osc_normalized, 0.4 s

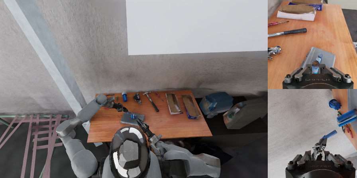R 421 -69 199, 81 58 11, -17 41 -89, 29. L 546 32 174, 3 -74 -67, -100 -8 5, 18. Camera -115 -11 1256, 66 -3 -75, -5 -100 -1

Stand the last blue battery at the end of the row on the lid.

[0.000, 0.003, 0.001, -0.004, -0.001, 0.003, 0.41, -0.004, -0.096, -0.388, 0.300, -0.061, -0.083, 1.00]
